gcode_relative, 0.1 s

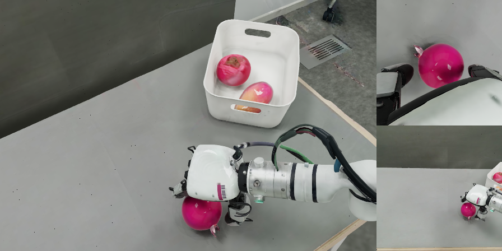R 346 -4 54, 18 9 -98, 90 39 20, 88, tips 11 15 158, 12 130 166, -3 67 86, -21 69 81, -40 70 72. Camera 101 266 752, 46 -42 -78, -68 -73 -1

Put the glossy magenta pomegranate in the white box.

G91 G1 X0.1 Y0.0 Z-1.9 A0.2 B0.2 C0.1 S49.9
M100 (thumb) -0.5 2.8 0.3
M100 (index) -1.2 -4.5 0.4
